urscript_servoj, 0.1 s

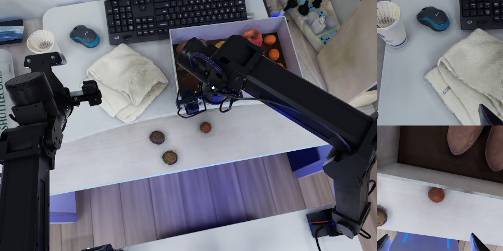R joints 43 119 119 -79 4 34, 332 -10 165, 13 6 -99, 15 -99 -4, 67. L joints 3 76 65 -27 3 3, 407 308 217, 75 -3 -67, -3 -100 0, 87. Camera 73 93 821, 31 -6 -95, -18 -98 1
servoj([0.7510, 2.0766, 2.0780, -1.3845, 0.0737, 0.5955]) # right
rq_move(59) # right
servoj([0.0598, 1.3304, 1.1422, -0.4742, 0.0498, 0.0511]) # left
rq_move(2) # left

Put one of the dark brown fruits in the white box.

servoj([0.9270, 2.1019, 1.9949, -1.2593, 0.1546, 0.7349]) # right
rq_move(56) # right
rq_move(1) # left
